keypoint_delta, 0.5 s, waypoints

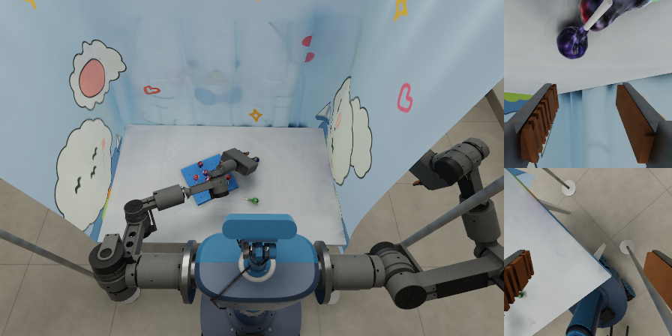R 520 847 475, -1 95 30, 71 22 -67, 68. L 17 1159 738, 46 61 64, -80 -2 60, 36. Camera 1229, 2 86 50, 100 -2 0

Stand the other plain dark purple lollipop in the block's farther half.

R500500500 L508508486498513488491510494
